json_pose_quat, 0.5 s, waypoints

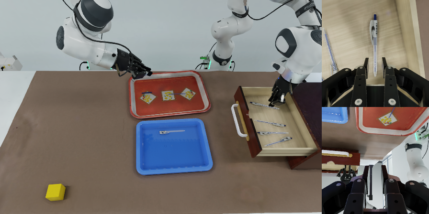R 443 -64 292, -20 76 -62, -97 -25 1, 20. L 503 499 154, 0 1 -100, -95 31 0, 27. Camera 1049 -38 875, -59 3 -81, 2 100 2
{"right": {"position": [0.443, -0.064, 0.292], "rotation": [0.265, -0.711, 0.550, 0.349], "gripper": 0.020}, "left": {"position": [0.503, 0.499, 0.154], "rotation": [0.002, -0.587, 0.810, 0.002], "gripper": 0.027}}

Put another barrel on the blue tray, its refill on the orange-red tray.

{"right": {"position": [0.441, -0.065, 0.294], "rotation": [0.267, -0.711, 0.549, 0.348]}, "left": {"position": [0.504, 0.494, 0.124], "rotation": [-0.001, -0.586, 0.810, 0.000], "gripper": 0.028}}
